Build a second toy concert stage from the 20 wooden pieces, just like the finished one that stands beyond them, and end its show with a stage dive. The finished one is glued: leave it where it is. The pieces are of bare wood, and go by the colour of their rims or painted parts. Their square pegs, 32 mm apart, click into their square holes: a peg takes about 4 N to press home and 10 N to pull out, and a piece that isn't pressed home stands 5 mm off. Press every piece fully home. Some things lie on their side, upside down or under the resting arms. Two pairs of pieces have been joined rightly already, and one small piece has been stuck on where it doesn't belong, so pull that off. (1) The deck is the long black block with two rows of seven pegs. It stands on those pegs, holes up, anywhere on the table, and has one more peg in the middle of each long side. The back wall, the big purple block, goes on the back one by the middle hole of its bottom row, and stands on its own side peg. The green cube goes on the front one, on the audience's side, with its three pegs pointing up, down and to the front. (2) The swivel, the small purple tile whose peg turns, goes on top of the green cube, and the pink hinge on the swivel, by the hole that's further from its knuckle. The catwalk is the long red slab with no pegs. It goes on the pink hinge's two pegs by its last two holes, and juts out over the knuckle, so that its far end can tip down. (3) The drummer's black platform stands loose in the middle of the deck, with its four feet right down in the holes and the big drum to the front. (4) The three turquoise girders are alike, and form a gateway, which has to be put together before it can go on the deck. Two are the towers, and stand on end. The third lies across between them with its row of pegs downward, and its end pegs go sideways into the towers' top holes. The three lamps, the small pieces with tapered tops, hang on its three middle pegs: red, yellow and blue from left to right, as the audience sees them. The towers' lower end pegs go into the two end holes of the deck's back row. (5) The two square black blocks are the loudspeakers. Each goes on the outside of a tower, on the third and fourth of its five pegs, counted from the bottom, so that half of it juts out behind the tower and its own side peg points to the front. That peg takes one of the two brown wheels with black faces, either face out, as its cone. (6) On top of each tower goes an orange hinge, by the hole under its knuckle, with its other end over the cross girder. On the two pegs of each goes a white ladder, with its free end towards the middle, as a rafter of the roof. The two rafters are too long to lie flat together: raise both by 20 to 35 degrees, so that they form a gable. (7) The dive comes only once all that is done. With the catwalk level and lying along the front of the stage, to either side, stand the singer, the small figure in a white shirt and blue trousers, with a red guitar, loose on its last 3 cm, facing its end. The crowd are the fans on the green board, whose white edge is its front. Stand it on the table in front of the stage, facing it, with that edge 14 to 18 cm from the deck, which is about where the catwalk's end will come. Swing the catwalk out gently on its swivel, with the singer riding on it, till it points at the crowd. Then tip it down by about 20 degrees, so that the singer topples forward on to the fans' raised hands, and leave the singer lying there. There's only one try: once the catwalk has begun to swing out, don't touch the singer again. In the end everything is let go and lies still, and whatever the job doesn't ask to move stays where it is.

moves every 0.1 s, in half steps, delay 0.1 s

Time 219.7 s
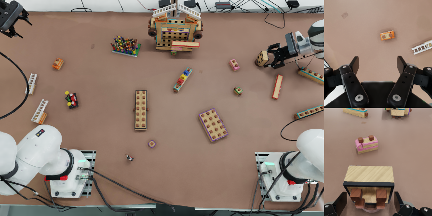C571 R641755415422562499499500600082e686636321 L334687411509599514449516415070e365595290

R502498502
hold
hold
hold
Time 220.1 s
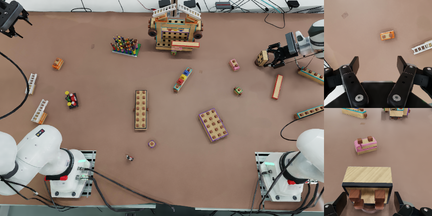C571 R641754415421562500500500600082e686636321 L334687411509599514449516415070e365595290

hold
R516488498500500500505
R532476498500500500505
R556460496500500508505
R576450493500500516500
R582450491500500522500
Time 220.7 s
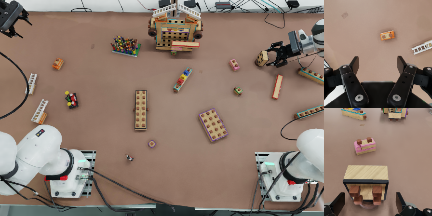C571 R646750416420560500500500600087e688636320 L334687411509599514449516415070e365595290

R580458493502502528500
R542484498502500522500
R504510504502500516500
R484522506502498510500
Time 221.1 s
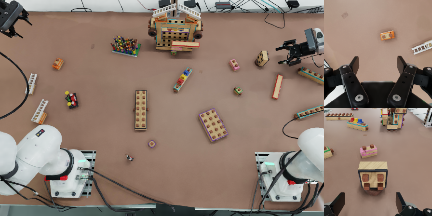C571 R656744414415552501502501600087e692637317 L334687411509599514449516415070e365595290

R478520506502498506500
R484512506
R494504508
R498504508
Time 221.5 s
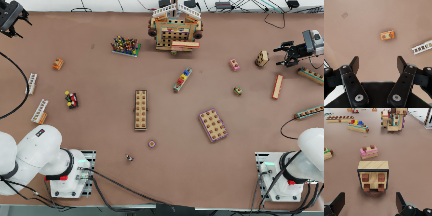C571 R654746414413550500501502600087e693640318 L334687411509599514449516415070e365595290

R498504508
R498504506
R498506504
R498506504
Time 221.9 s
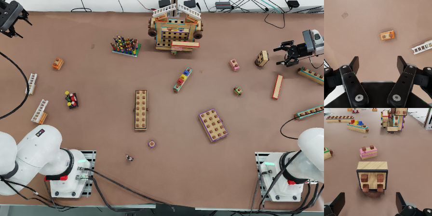C571 R654746415413550500501500600087e693640318 L334687411509599514449516415070e365595290

R500504502
hold
hold
hold
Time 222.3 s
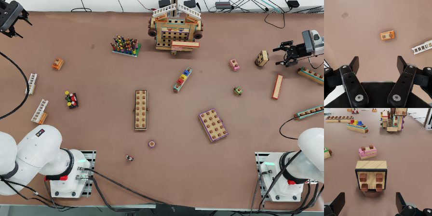C571 R654746415413549501501500600087e693641318 L334687411509599514449516415070e365595290

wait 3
R486508498
R472516498
R454528498
R440538494
R438538492
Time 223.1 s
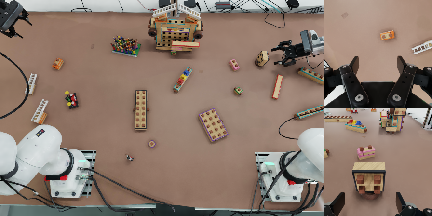C571 R651748416413549501501499600087e693642319 L334687411509599514449516415070e365595290

R442536492
R454526492
R466520494
R478510494
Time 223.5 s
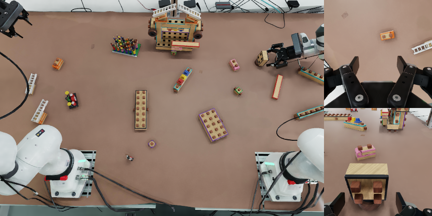C571 R643753416413549501501500600087e692643321 L334687411509599514449516415070e365595290

R488506494
R492504492
R492504492
R492504492
R492504492
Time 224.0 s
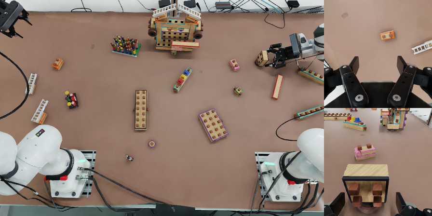C571 R642753416413549501501500600087e691644321 L334687411509599514449516415070e365595290

R494502492
R496502494
R500500496
R502498496
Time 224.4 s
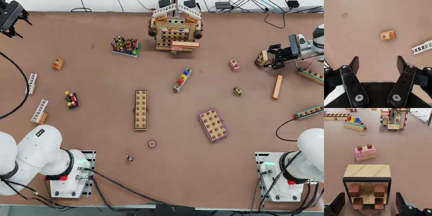C571 R641754415413549501501500600087e691644321 L334687411509599514449516415070e365595290

R502498498
R502498498
R502498498
R502498498
R502498496
R502498496
R502498496
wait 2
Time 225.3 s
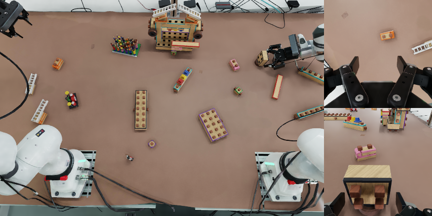C571 R641754415413549501501500600087e691643321 L334687411509599514449516415070e365595290

hold
hold
R500502500500500500460
R500500502500500500460
